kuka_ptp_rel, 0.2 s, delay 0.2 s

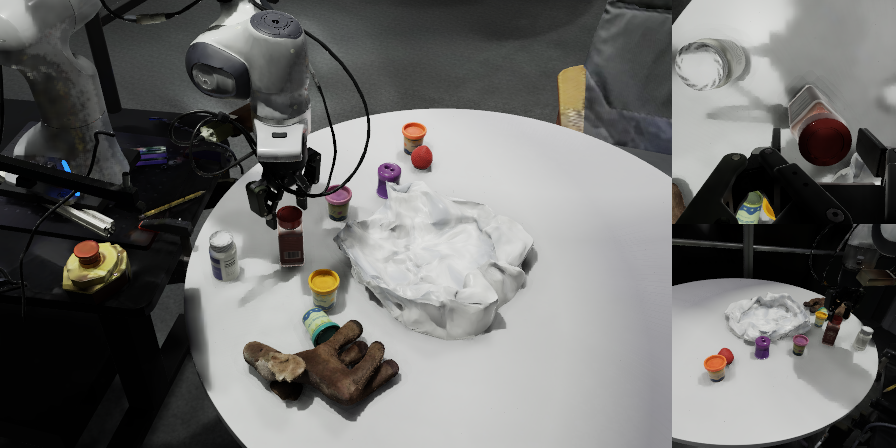R joints -5 3 -4 -155 -2 159 22, 402 -64 107, 0 -1 -100, 50 87 -1, 66. Camera 701 -905 906, -18 71 -68, 97 25 0

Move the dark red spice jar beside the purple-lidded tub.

PTP_REL {A1 0.01, A2 -0.04, A3 0.01, A4 -0.09, A5 -0.09, A6 0.04, A7 0.05}
GRIP(53.3)
